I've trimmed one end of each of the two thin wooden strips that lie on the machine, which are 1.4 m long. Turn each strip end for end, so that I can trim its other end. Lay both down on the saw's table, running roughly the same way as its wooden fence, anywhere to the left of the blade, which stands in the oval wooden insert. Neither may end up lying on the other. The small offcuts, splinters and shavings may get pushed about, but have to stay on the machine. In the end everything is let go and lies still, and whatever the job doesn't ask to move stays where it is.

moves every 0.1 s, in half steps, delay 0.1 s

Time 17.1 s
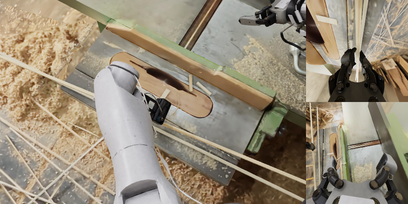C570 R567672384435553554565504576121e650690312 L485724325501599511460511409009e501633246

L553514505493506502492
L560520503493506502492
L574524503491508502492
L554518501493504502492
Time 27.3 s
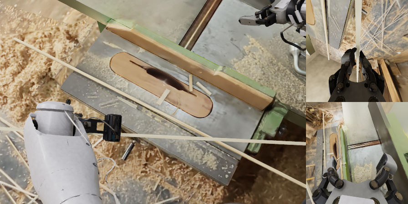C570 R567672384435553554565504576121e650690312 L450709303496597522497522403009e485615225

L446462484514470494492
L434456484516462496492
L445464488513462498492e498484479
L456476495512462502492e509486492
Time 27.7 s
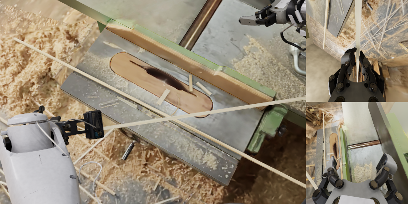C570 R567672384435553554565504576121e650690312 L440702301494595530519531407009e482613220

L453482496509462505492
L465486504507462504492
L469488507507462504492
L474486509510464503492
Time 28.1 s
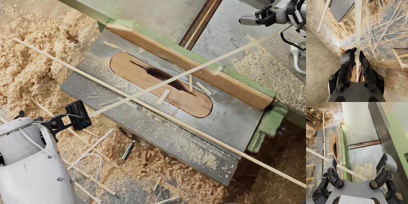C570 R567672384435553554565504576121e650690312 L432699301483593533543538418009e484611219

L476484510510462501492
L480478513511462497492
L481474515512464495492
L480472517514464496492
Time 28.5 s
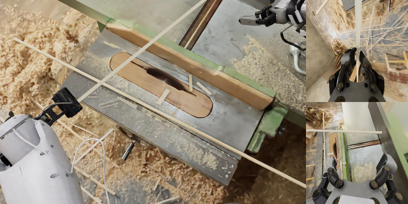C570 R567672384435553554565504576121e650690312 L427695303475590535564542436009e486610220

L484472518514464494492
L487470517515466492492e492502493
L486468519516466490492e486502490
L491468522519466487492
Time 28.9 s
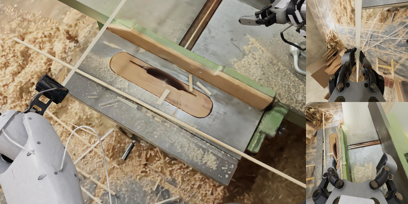C570 R567672384435553554565504576121e650690312 L424690307471588536580543459009e487610221

L491468522518466489492
L490470520516466488492
L490470520517468486492
L490470520517468486492
